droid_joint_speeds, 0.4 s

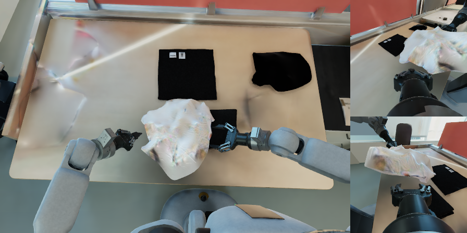R joints -17 39 -51 117 49 -28 -11, 368 52 143, 22 76 -61, 96 -27 0, 80. L joints 129 -25 -74 -112 -39 23 44, 364 353 149, 46 -50 -73, -74 -68 0, 0. Camera 116 206 1092, 33 0 -94, 4 -100 1

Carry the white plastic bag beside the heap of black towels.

[0.12, -0.31, -0.08, 0.03, 0.02, 0.19, -0.21, 0.16, -0.10, 0.09, 0.18, -0.28, -0.14, 0.24, -0.37, 1.00]
